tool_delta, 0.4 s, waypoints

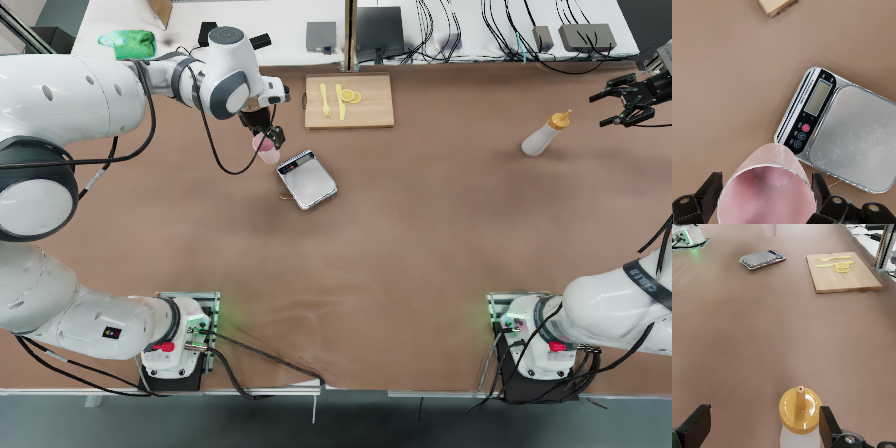R 725 703 583, -78 63 -2, 2 6 100, 85. L -228 772 543, 1 100 -1, 85 -1 -53, 73. Camera 929, -2 94 33, 100 2 0

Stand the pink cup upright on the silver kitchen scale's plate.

R438526501504507489500 L495573498502500514460
